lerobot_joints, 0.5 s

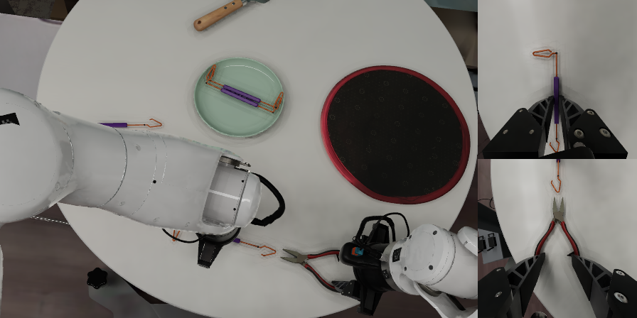R joints -105 -23 73 -118 3 37 50, 268 -222 14, 10 32 -94, 95 -30 0, 49. L joints -9 -90 51 -91 110 -34 20, 335 -6 14, 0 0 -100, 96 -29 0, 7. Camera 148 0 865, 36 -5 -93, -2 -100 5
{"right_j1.pos": -105.4, "right_j2.pos": -23.4, "right_j3.pos": 73.0, "right_j4.pos": -117.7, "right_j5.pos": 3.1, "right_j6.pos": 37.2, "right_j7.pos": 50.3, "right_grip.pos": 45, "left_j1.pos": -9.3, "left_j2.pos": -89.6, "left_j3.pos": 51.0, "left_j4.pos": -91.1, "left_j5.pos": 109.7, "left_j6.pos": -34.0, "left_j7.pos": 19.7, "left_grip.pos": 7}

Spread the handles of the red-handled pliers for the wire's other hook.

{"right_j1.pos": -106.4, "right_j2.pos": -22.2, "right_j3.pos": 74.6, "right_j4.pos": -119.0, "right_j5.pos": 4.3, "right_j6.pos": 37.9, "right_j7.pos": 50.4, "right_grip.pos": 40, "left_j1.pos": -9.3, "left_j2.pos": -89.7, "left_j3.pos": 51.0, "left_j4.pos": -91.0, "left_j5.pos": 109.7, "left_j6.pos": -34.0, "left_j7.pos": 19.7, "left_grip.pos": 0}
